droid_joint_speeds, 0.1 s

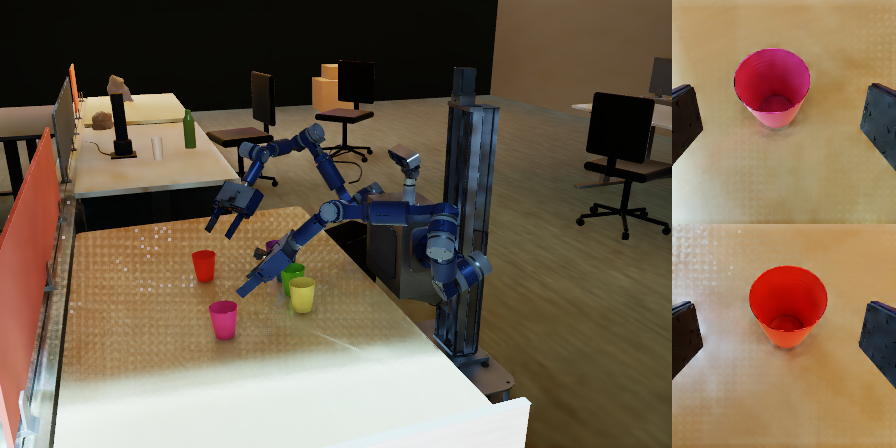R joints -117 -70 140 -81 138 49 12, 653 -176 150, 61 38 -70, 54 -84 1, 86. L joints -64 57 47 -97 -124 40 -20, 648 256 155, 65 -32 -69, -46 -89 -1, 86. Torso joints 185. Base. Camera 912 1705 854, -31 -89 -34, -94 33 0

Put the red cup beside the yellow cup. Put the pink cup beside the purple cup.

[-0.06, -0.06, 0.02, 0.20, 0.08, 0.11, -0.15, 0.00, 0.08, 0.00, -0.07, 0.16, -0.11, 0.12, 0.17, 0.00, 0.000, 0.000, 0.000, 0.00]
